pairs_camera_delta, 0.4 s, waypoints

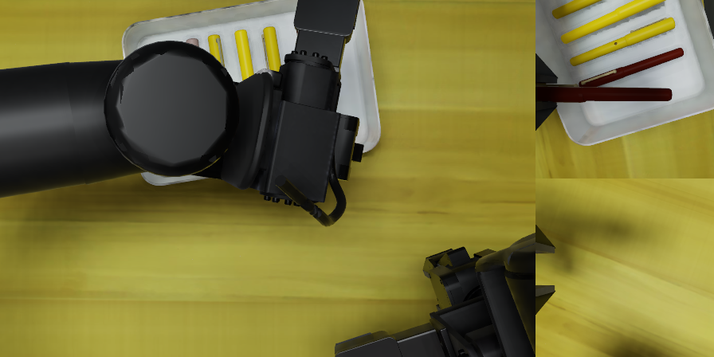R 174 107 581, 1 2 100, -34 -94 2, 31. L 50 -28 614, 15 3 99, 97 18 -15, 17. Camera 698, -2 -2 -100

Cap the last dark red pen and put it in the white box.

R: position x=+0 y=+0 z=+0 rotation rx=+0.0 ry=+0.0 rz=+0.0 grip=+1 | L: position x=+22 y=-23 z=-3 rotation rx=+0.1 ry=-4.7 rz=-11.9 grip=-17
